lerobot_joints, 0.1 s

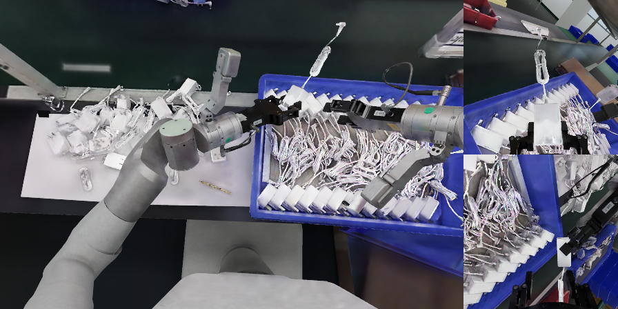R joints -59 101 47 -123 -17 -21 29, 379 -162 214, 36 56 -75, 21 73 65, 47. L joints -11 24 33 -109 -66 36 1, 419 -72 166, 47 -84 -27, -60 -53 60, 36. Camera 159 37 767, 23 2 -97, 4 -100 -1
{"right_j1.pos": -59.3, "right_j2.pos": 101.4, "right_j3.pos": 47.5, "right_j4.pos": -123.3, "right_j5.pos": -16.9, "right_j6.pos": -20.8, "right_j7.pos": 29.0, "right_grip.pos": 67, "left_j1.pos": -11.4, "left_j2.pos": 24.3, "left_j3.pos": 32.9, "left_j4.pos": -109.2, "left_j5.pos": -66.0, "left_j6.pos": 36.5, "left_j7.pos": 1.1, "left_grip.pos": 51}

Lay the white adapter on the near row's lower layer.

{"right_j1.pos": -60.2, "right_j2.pos": 103.4, "right_j3.pos": 48.0, "right_j4.pos": -122.1, "right_j5.pos": -19.6, "right_j6.pos": -20.8, "right_j7.pos": 24.7, "right_grip.pos": 68, "left_j1.pos": -9.4, "left_j2.pos": 21.1, "left_j3.pos": 34.2, "left_j4.pos": -109.8, "left_j5.pos": -64.2, "left_j6.pos": 34.7, "left_j7.pos": 1.1, "left_grip.pos": 0}
